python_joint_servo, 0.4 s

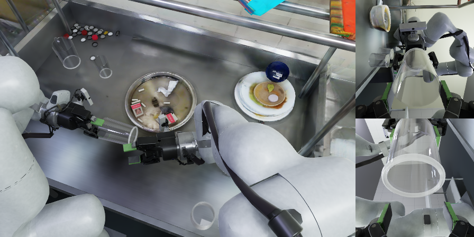R joints 56 27 -17 -124 105 89 -58, 273 261 229, -47 88 0, -1 0 -100, 88. L joints 39 23 9 -129 -47 67 73, 333 365 230, 0 -100 1, 0 1 100, 77. Camera 1 -10 974, 51 18 -84, 33 -94 0
right.servo_j([0.981, 0.472, -0.295, -2.167, 1.825, 1.560, -1.021])
right.gripper.move(0.088)
left.servo_j([0.673, 0.394, 0.157, -2.257, -0.827, 1.167, 1.268])
left.gripper.move(0.077)

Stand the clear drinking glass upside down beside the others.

right.servo_j([0.982, 0.466, -0.297, -2.176, 1.823, 1.563, -1.019])
left.servo_j([0.671, 0.376, 0.157, -2.267, -0.825, 1.173, 1.263])
left.gripper.move(0.036)
